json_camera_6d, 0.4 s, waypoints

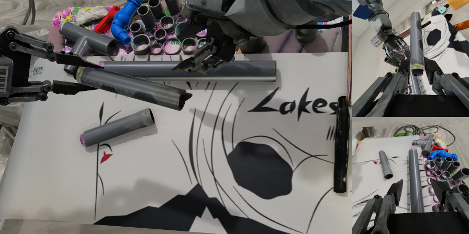R 6 -99 719, -59 21 78, 12 -93 34, 57. L -105 -51 595, 93 10 36, -19 96 22, 25. Camera 705, -22 -35 -91
{"right": {"position": [0.006, -0.099, 0.719], "rotation": [-0.800, -0.294, -0.522, 0.123, -0.933, 0.337], "gripper": 0.057}, "left": {"position": [-0.105, -0.051, 0.595], "rotation": [0.324, 0.274, -0.905, -0.185, 0.957, 0.224], "gripper": 0.025}}

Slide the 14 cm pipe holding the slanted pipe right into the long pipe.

{"right": {"position": [-0.015, -0.079, 0.779], "rotation": [-0.791, -0.284, -0.542, 0.109, -0.937, 0.333], "gripper": 0.057}, "left": {"position": [-0.105, -0.051, 0.595], "rotation": [0.323, 0.274, -0.906, -0.186, 0.957, 0.223], "gripper": 0.000}}
